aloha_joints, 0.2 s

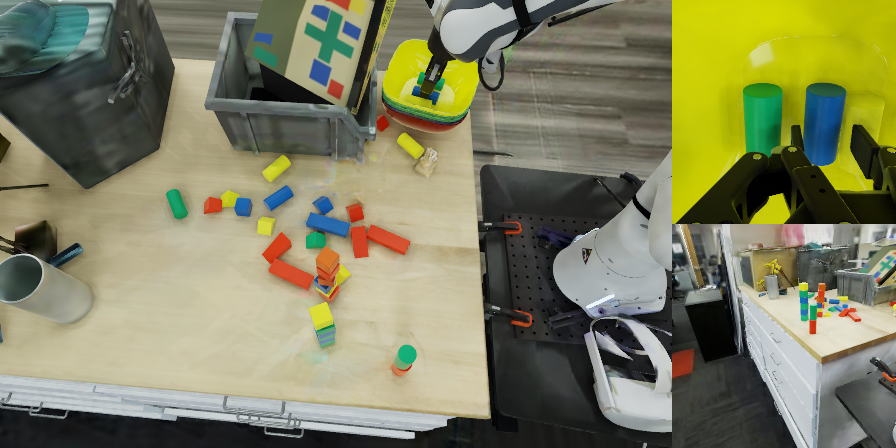R joints -25 2 -22 -139 9 147 -37, 359 -373 90, 12 -4 -99, 32 95 0, 41. Camera 508 364 824, 4 -45 -89, -100 -8 0
[-0.442, 0.027, -0.380, -2.427, 0.154, 2.566, -0.651, 0.47]

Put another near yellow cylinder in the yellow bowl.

[-0.445, 0.056, -0.380, -2.404, 0.189, 2.586, -0.693, 0.46]
